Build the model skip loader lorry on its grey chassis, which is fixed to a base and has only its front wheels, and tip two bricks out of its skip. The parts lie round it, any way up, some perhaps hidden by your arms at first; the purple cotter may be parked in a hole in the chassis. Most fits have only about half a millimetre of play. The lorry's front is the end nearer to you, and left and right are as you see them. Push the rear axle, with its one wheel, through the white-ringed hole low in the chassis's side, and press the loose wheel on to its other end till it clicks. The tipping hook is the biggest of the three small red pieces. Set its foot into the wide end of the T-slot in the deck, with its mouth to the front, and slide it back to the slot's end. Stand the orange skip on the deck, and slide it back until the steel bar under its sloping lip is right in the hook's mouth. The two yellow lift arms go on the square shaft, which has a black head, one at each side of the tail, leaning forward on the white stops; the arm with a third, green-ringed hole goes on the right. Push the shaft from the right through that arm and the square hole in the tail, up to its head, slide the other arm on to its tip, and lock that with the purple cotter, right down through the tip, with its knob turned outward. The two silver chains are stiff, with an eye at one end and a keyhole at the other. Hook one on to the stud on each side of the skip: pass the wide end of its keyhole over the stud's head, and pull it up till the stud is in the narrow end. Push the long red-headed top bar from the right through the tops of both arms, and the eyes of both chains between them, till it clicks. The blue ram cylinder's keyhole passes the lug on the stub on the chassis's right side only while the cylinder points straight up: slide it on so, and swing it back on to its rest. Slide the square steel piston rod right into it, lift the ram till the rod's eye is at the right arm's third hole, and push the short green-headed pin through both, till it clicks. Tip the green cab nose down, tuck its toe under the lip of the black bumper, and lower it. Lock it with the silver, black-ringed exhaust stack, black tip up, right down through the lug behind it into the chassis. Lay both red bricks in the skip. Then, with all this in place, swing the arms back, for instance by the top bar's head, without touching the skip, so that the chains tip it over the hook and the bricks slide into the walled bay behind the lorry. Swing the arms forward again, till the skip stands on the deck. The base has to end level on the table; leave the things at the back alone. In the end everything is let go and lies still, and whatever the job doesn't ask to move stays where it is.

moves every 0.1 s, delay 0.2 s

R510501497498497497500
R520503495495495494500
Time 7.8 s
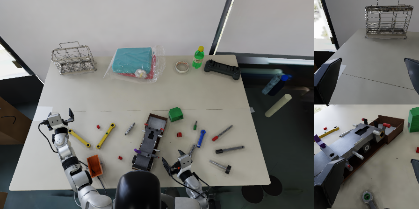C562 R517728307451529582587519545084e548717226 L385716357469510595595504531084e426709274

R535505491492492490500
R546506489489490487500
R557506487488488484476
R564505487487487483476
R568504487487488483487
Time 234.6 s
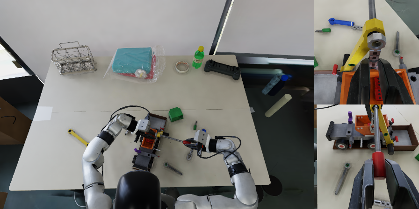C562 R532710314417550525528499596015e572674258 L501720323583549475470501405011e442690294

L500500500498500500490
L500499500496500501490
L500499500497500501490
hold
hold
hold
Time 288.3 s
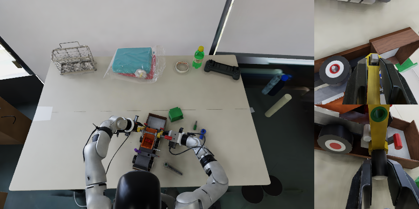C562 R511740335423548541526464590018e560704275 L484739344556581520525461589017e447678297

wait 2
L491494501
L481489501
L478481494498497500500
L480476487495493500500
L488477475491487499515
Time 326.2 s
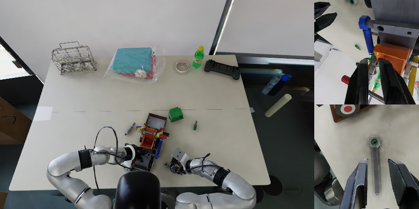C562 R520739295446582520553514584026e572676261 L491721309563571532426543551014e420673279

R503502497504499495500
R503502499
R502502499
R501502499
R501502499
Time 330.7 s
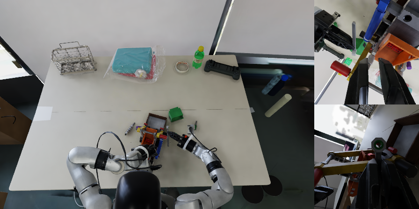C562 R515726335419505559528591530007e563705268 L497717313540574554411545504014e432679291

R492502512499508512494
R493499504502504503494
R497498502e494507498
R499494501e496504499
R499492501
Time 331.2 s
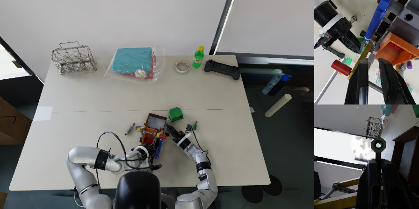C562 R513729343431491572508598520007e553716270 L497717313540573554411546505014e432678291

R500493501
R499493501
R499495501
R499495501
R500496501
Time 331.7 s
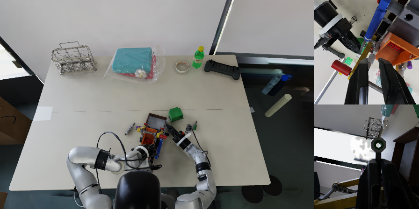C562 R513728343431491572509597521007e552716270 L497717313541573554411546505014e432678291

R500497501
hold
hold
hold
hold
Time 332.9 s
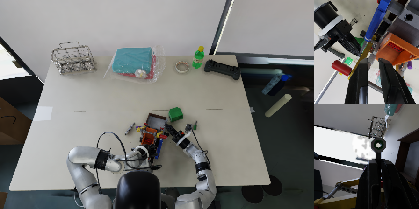C562 R512726343431487571506597523007e552717269 L497717313541573554411546505014e433679291

R500503495
R498503495
R497504495
R498504496e493506496
R498504498e493505497
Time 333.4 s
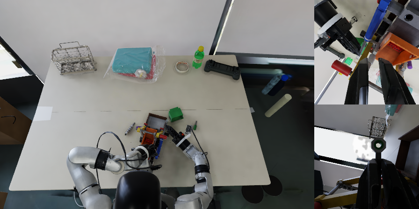C562 R512727342431487571506597523007e550719267 L497717313541573554411546505014e433679291

R499504498
R500504498
R499504498
R499503498
R499502499
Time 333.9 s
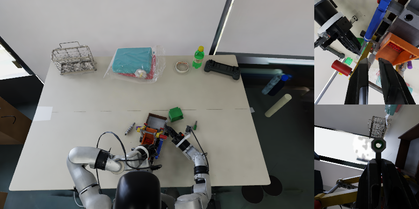C562 R512727341431488571506597523007e548720267 L497717313541573554411546505014e433679291

hold
hold
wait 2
R500501497500501501494
R500501495
R500501494
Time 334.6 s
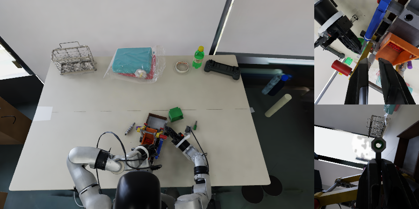C562 R512728341431489571507597522007e548721266 L497717313541573554411546505014e433679291

R500501494500502501494
R499501494
R499501493
R500501496e493505494
R499501495e492505494
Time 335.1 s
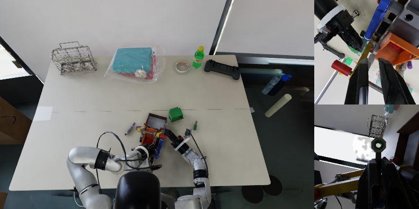C562 R511728337432488572506597522007e548722263 L497717313541573554411546505014e433679291

R499501494
R500501495
R499500498
hold
hold
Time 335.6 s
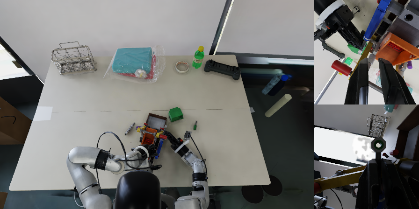C562 R511729335432488572506597522007e546724260 L497717313541573554411546505014e433679291

hold
hold
R500500500500500500514
R500500500500500500511
R500500500500500500507
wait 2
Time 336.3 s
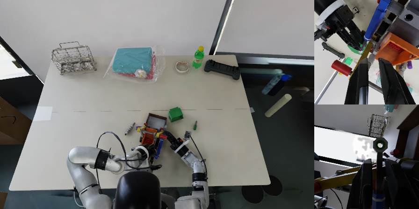C562 R511729335432488572506597522017e546724259 L497717313541573554411546505014e433679291

hold
R508502491
R516503482500500499500
R526498486497504486500
R532490497495509474500
R538490507491514461515
R543494513489517453515
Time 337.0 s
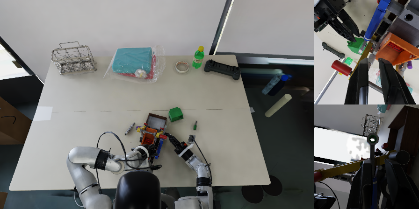C562 R517731331434498575518597518017e550723255 L497717313541573554411546505014e433679291

R546502515488519449508
R547508515487519448500
R545514513488518451500
R543519510488516455500
R538521508490514461500
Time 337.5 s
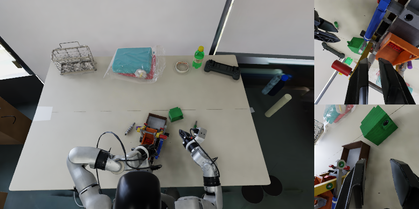C562 R534731337471548583580560494032e557717257 L497717313541573554411546505014e433679291

R535521508491513464500
R530521506492511471500
R525520505494509476500
R518512502497506485500
R511504502499503492500
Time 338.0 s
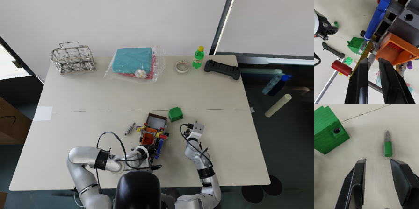C562 R546739341514562578596510474032e556716265 L497717313541573554411546505014e433679291

R507499502500502497500
R506498502
R505498501
R505497501
R504498501
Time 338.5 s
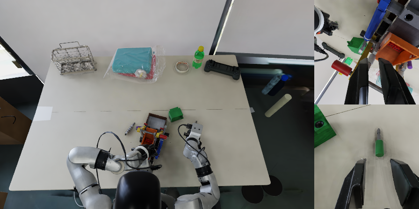C562 R549742341522562576596501471032e555716266 L497717313541573554411546505014e433679291

R503498501
R503498501
hold
hold
hold
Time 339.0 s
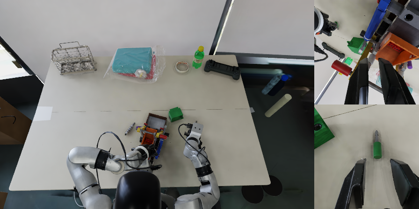C562 R549741342524561576595500470032e555716267 L497717313541573554411546505014e433679291

hold
R502505506
R504509511
R504511513
R502511510
R501509508
R500507506
R499506505
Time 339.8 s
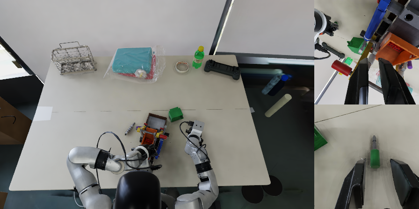C562 R552744346525561575595499469032e554715269 L497717313541573554411546505014e433678291

R499506506
R498506507
R499506507
R498504504
R498503502501499501468
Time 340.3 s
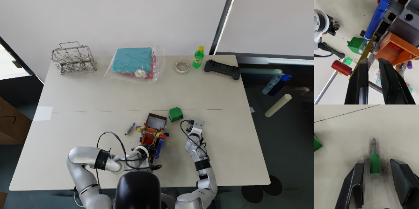C562 R553746349525561575595499469032e553715271 L497717313541573554411546505014e433678291

R496501501501499501468
R496501501500499501483
R496502500500499500488
R497502500500499500488
R497501500500500500488
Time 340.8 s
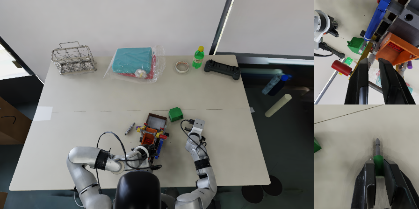C562 R553747349525561576595500469012e553715272 L497717313541573554411546505014e433678291

R498501500
hold
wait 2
R499489499500499500490
R499477499
R491472496501484501490
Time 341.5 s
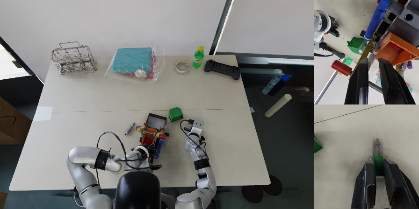C562 R552747349525561576595499469012e553714272 L497717313541573554411546505014e433678291

R485473494503471501490
R477479491503460502490
R472485489503457503490
R473487488503457502490
R476487489504458502490
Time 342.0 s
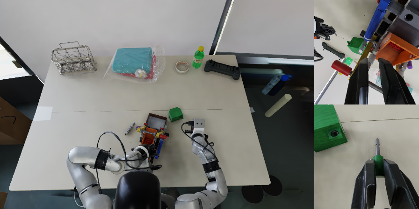C562 R547738346496560580600500505012e561708268 L497717313541573554411546505014e433678291

R477487489504458502490
R480488488504459501490
R481486488505457500490
R482487486505456500490
R484490487504459500490
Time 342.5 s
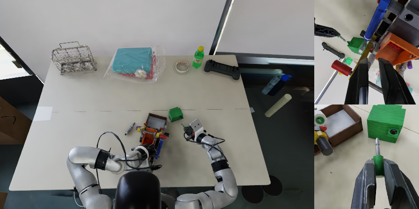C562 R535733340443555562575503566012e566700268 L497717313541573554411546505014e433678291

R483493486503462500490
R482496494502476499490
R480498501501488499490
R486499503501496500490
R495498502
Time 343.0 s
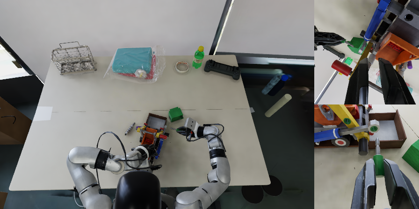C562 R525729336418552525529499596012e561699278 L497717313541573554411546505014e433678291

R501497502
R502496502
R503496503e502495500
R503496503
R501496503
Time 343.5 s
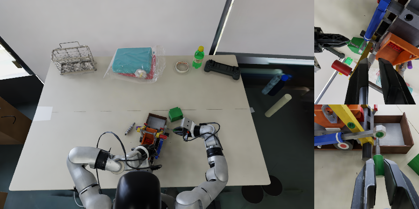C562 R523730336418552522526499597012e559699280 L497717313541573554411546505014e433678291

R501497502
R501497501
R501498501
hold
hold
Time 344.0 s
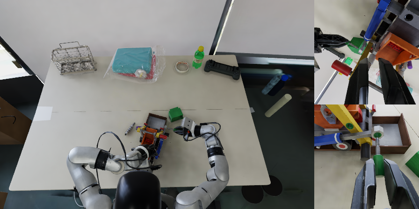C562 R523729336418552524527499596012e560698280 L497717313541573554411546505014e433678291

hold
hold
hold
hold
R499499501
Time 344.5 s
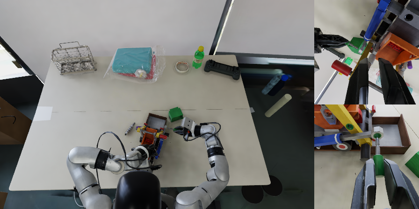C562 R523729336418551524527499596012e560698280 L497717313541573554411546505014e433678291

R498499501
R496500501
R494501501
R493500501
R492500501
R491501501
R491501501
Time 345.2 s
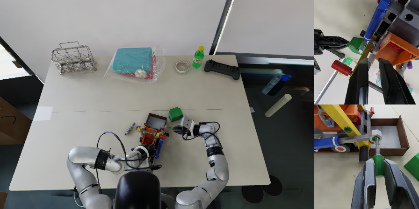C562 R522728337418552525528498596012e560698280 L497717313541573554411546505014e433678291

R493501501
R496500500
R497500500
hold
hold
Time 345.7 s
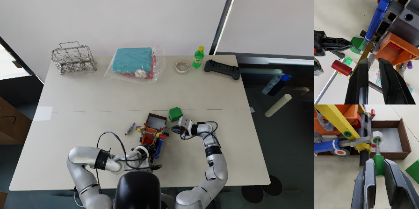C562 R520728338418551524528499596012e559698281 L497717313541573554411546505014e433678291

hold
R498500500500500499490
R497500501
R496500501
R497501501
R497501500
hold
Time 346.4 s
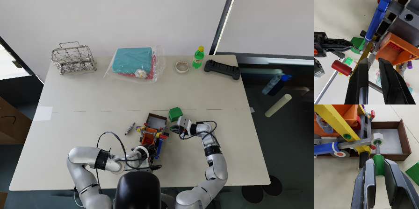C562 R519728338418552524528499596013e559698281 L497717313541573554411546505014e433678291

hold
hold
hold
R500499499499500499490
R500497499
R501497497
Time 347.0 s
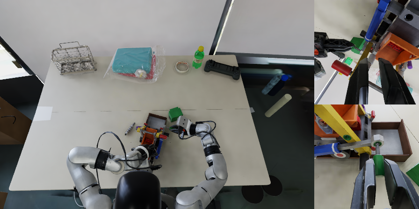C562 R518728338418552524528499596013e559698281 L497717313541573554411546505014e433678291

R504497497
R504498495
R504499495
R501498492
R499498490
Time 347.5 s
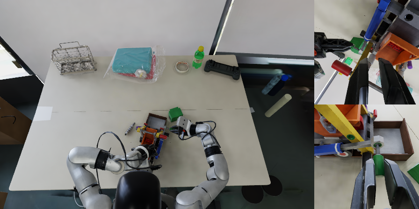C562 R518728336419554523527499596013e560698280 L497717313541573554411546505014e433678291

R497498488
R496497488
R496497489
R497497491
R498498493
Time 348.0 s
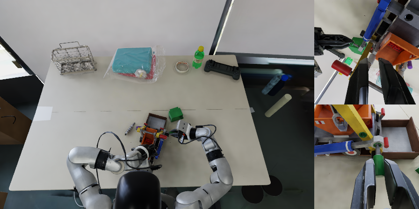C562 R518728332419554523527499596013e563697276 L497717313541573554411546505014e433678291

R499498493
R499498493
R499498492
R499498495
R501498498
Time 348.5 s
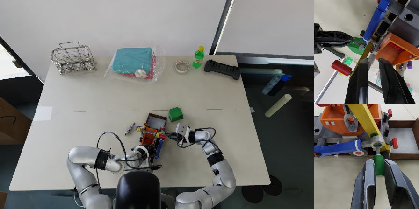C562 R516728328419554523527499596013e565697273 L497717313541573554411546505014e433678291

hold
R502499499
R502499500
R502499500
hold
